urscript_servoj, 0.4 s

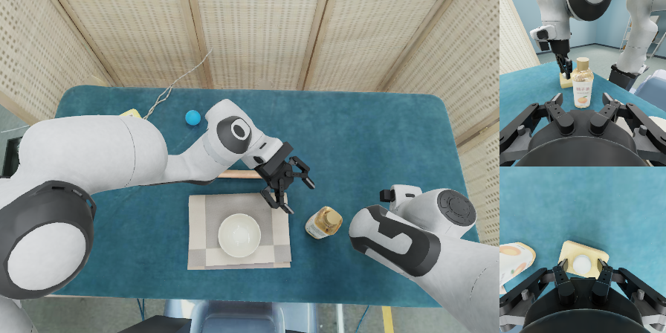R joints 3 11 -18 -152 11 162 -69, 403 -373 53, 1 0 -100, 0 -100 0, 62. L joints 14 46 -40 -106 -39 117 85, 456 -141 129, -53 -74 -42, -82 58 1, 85. Camera 256 -20 862, 36 3 -93, 10 -99 0
servoj([0.0548, 0.1895, -0.3137, -2.6533, 0.1859, 2.8353, -1.2102]) # right
rq_move(70) # right
servoj([0.2366, 0.8033, -0.6992, -1.8470, -0.6834, 2.0425, 1.4905]) # left
rq_move(1) # left

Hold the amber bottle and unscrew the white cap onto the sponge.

servoj([0.0685, 0.0318, -0.3607, -2.6717, 0.0211, 2.7025, -1.0882]) # right
rq_move(0) # left
